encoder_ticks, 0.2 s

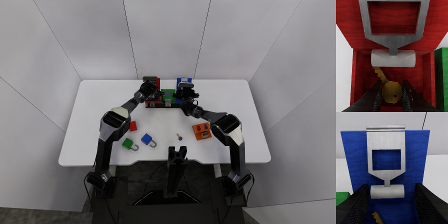R joints 31 122 -76 79 -35 -59, 516 -97 139, 89 -3 -46, -4 -100 0, 52. L joints -29 124 -102 17 49 -37, 489 97 113, 43 0 -90, -1 -100 -1, 22. Camera -140 27 1003, 50 -2 -86, -1 -100 2
2395,3436,1185,2941,1653,1378,52,1713,3460,883,2242,2605,1628,22

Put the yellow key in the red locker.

2394,3436,1186,2933,1666,1377,52,1714,3462,889,2243,2589,1627,0
